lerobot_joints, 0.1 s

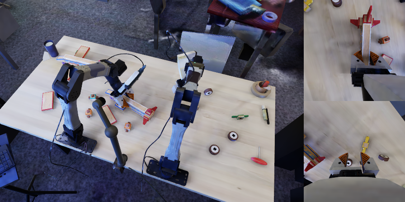R joints 1 120 103 -62 -14 -39, 448 -201 84, 17 22 -96, 66 -75 -5, 56. L joints -15 106 71 -56 31 89, 289 71 57, -14 -50 -86, -97 24 1, 31. Camera -246 -248 1037, 51 17 -85, 32 -95 0
{"right_j1.pos": 0.9, "right_j2.pos": 119.9, "right_j3.pos": 102.8, "right_j4.pos": -62.3, "right_j5.pos": -13.6, "right_j6.pos": -39.0, "right_grip.pos": 59, "left_j1.pos": -14.7, "left_j2.pos": 105.8, "left_j3.pos": 71.3, "left_j4.pos": -55.7, "left_j5.pos": 31.1, "left_j6.pos": 88.7, "left_grip.pos": 33}

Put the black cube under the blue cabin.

{"right_j1.pos": -1.1, "right_j2.pos": 125.3, "right_j3.pos": 110.8, "right_j4.pos": -74.7, "right_j5.pos": -4.7, "right_j6.pos": -34.6, "right_grip.pos": 59, "left_j1.pos": -14.7, "left_j2.pos": 105.8, "left_j3.pos": 71.3, "left_j4.pos": -55.7, "left_j5.pos": 31.1, "left_j6.pos": 88.7, "left_grip.pos": 0}
